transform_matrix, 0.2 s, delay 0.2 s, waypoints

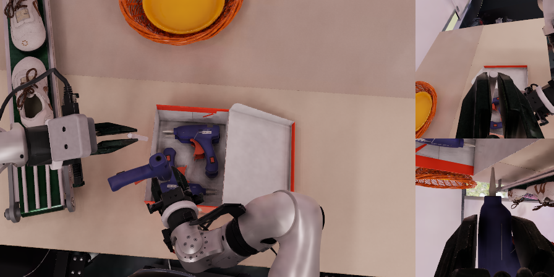R 275 76 166, 77 45 -45, -51 86 -2, 30. L 265 103 405, 37 -84 -40, -92 -27 -29, 6. Camera 78 -32 1002, 32 5 -95, 14 -99 0
right matrix: -0.379 -0.513 0.770 0.275 -0.247 0.858 0.451 0.076 -0.892 -0.019 -0.451 0.166; gripper: 0.030
left matrix: -0.132 -0.920 0.369 0.265 -0.472 -0.269 -0.840 0.103 0.872 -0.285 -0.398 0.405; gripper: 0.006

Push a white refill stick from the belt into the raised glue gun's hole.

right matrix: -0.349 -0.504 0.790 0.277 -0.259 0.862 0.436 0.082 -0.900 -0.052 -0.432 0.169; gripper: 0.000
left matrix: -0.125 -0.926 0.355 0.263 -0.457 -0.264 -0.850 0.099 0.881 -0.268 -0.390 0.403; gripper: 0.000
